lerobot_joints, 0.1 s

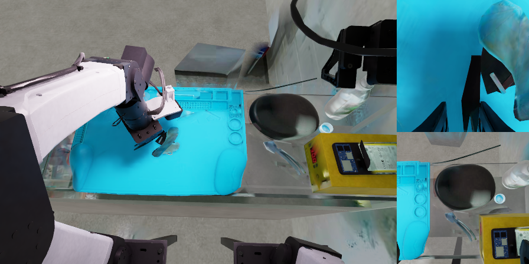R joints -13 77 98 -84 -7 -11, 275 -225 303, 46 1 -89, -1 -100 -2, 98. L joints -7 98 59 -49 0 47, 291 145 31, 4 1 -100, -81 -59 -4, 28. Camera 64 5 550, 41 1 -91, 3 -100 0
{"right_j1.pos": -13.5, "right_j2.pos": 77.1, "right_j3.pos": 97.9, "right_j4.pos": -84.0, "right_j5.pos": -7.0, "right_j6.pos": -10.9, "right_grip.pos": 100, "left_j1.pos": -7.0, "left_j2.pos": 97.6, "left_j3.pos": 58.9, "left_j4.pos": -48.9, "left_j5.pos": -0.5, "left_j6.pos": 46.9, "left_grip.pos": 29}

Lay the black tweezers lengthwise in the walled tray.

{"right_j1.pos": -13.5, "right_j2.pos": 77.1, "right_j3.pos": 97.9, "right_j4.pos": -84.0, "right_j5.pos": -7.0, "right_j6.pos": -10.9, "right_grip.pos": 100, "left_j1.pos": -6.6, "left_j2.pos": 99.5, "left_j3.pos": 57.1, "left_j4.pos": -47.7, "left_j5.pos": -0.1, "left_j6.pos": 46.3, "left_grip.pos": 28}
